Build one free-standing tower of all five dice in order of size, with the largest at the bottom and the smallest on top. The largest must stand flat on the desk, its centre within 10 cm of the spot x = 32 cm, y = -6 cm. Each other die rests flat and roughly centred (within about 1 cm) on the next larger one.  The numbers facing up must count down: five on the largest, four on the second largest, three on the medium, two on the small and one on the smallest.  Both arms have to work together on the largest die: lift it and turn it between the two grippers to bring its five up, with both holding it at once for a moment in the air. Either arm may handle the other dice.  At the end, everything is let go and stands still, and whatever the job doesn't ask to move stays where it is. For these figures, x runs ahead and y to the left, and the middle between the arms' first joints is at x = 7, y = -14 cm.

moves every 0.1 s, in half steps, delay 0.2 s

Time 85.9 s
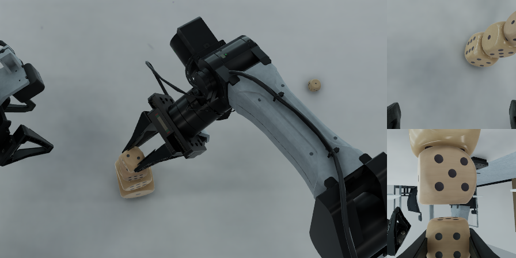C572 R493696300430552451556497417030 L463705313569572505544463418092

R498514504
R498510504
R498508504
R498508504
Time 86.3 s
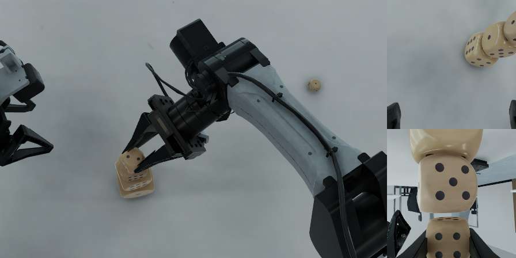C572 R493697300430552451556498417030 L463705313569572505544463418092

R498508502
R498508502
R500506502
R500504502
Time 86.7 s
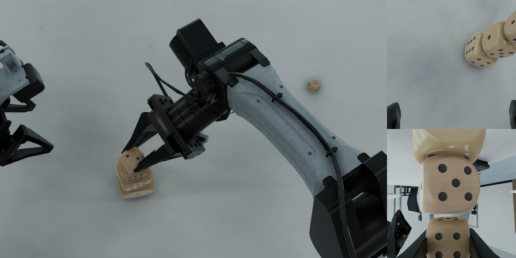C572 R492697300430552451556499417030 L463705313569572505544463418092

R500504502
R500504502
R500504502
R500504502
R500504502
hold
R500504502
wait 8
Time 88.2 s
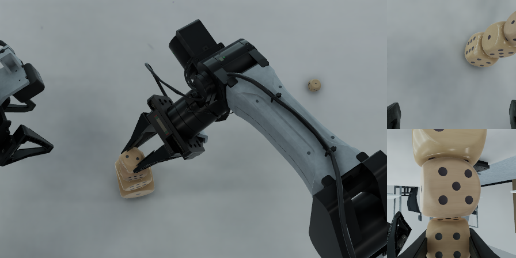C572 R492698300430552451556498417030 L463705313569572505544463418092

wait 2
R500498500500500502531
R500498500500500502531
R500498500500500502526
hold
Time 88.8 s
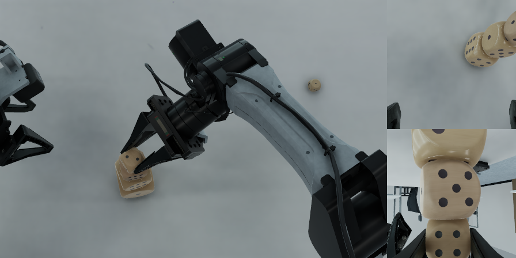C572 R492698300430552451556498417046 L463705313569572505544463418092

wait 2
R506492502
R511486507
R523474512
R535462519498500500500
R550464526504498498500
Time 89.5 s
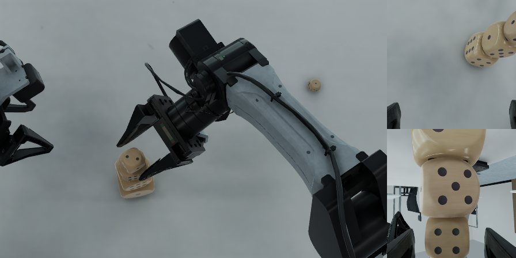C572 R493697301430552451557499418059 L463705313569572505544463418092

R560468527508496497500
R572490526520492496500
R582508527533488495500
R584528527541484493491
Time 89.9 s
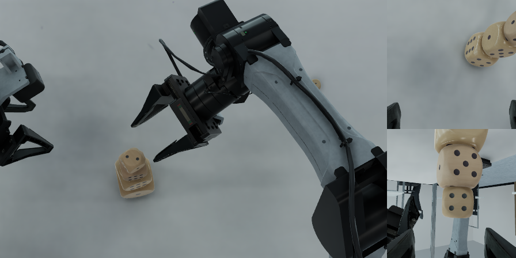C572 R499691307428552454556504417059 L463705313569572505544463418092

R582532527549480492491
R580536525553478490494
R580536523555476490500
R582530529561476489500
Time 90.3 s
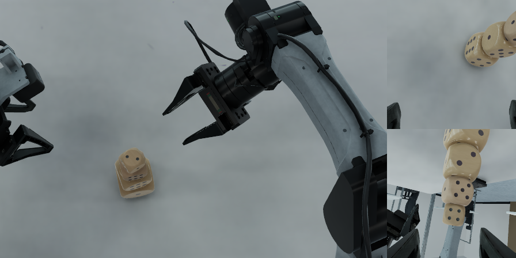C572 R510694313431561461559517421051 L463705313569572505544463418092

R581524535563474489500
R581522537563474487500
R581526539561472485500
R583528537560472483500
